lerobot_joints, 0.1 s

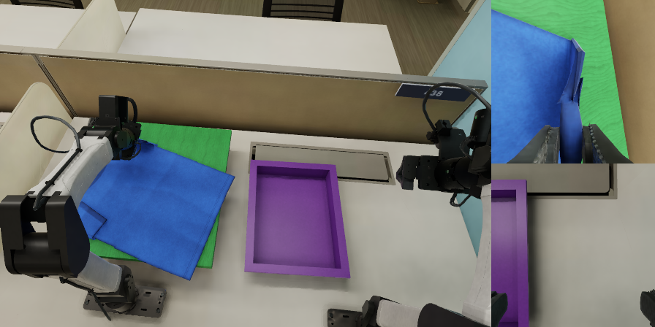R joints -13 77 98 -84 -7 -13, 275 -352 315, 46 1 -89, 2 -100 0, 81. L joints 6 88 66 -29 -10 -73, 403 386 170, 59 24 -77, 81 -20 56, 12. Camera -92 12 858, 55 3 -84, 10 -99 3
{"right_j1.pos": -13.1, "right_j2.pos": 77.1, "right_j3.pos": 97.6, "right_j4.pos": -83.6, "right_j5.pos": -6.5, "right_j6.pos": -12.6, "right_grip.pos": 100, "left_j1.pos": 6.4, "left_j2.pos": 87.8, "left_j3.pos": 65.8, "left_j4.pos": -29.1, "left_j5.pos": -9.7, "left_j6.pos": -72.8, "left_grip.pos": 15}

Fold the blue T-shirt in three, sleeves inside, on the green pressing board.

{"right_j1.pos": -13.1, "right_j2.pos": 77.1, "right_j3.pos": 97.6, "right_j4.pos": -83.6, "right_j5.pos": -6.5, "right_j6.pos": -12.6, "right_grip.pos": 100, "left_j1.pos": 6.4, "left_j2.pos": 87.4, "left_j3.pos": 65.7, "left_j4.pos": -28.4, "left_j5.pos": -9.6, "left_j6.pos": -73.5, "left_grip.pos": 0}
